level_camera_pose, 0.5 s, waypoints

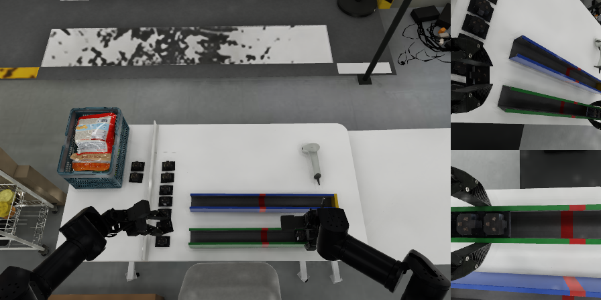R 286 1316 291, 0 100 0, 0 0 100, 62. L -233 1267 329, 60 78 17, 27 0 -96, 32. Camera 1362, -1 90 45, 100 1 0
R572829323500600500500500600062 L442817332560578517527500404032

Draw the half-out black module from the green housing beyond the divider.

R572829323500600500500500600021 L430816341553579531550500413000
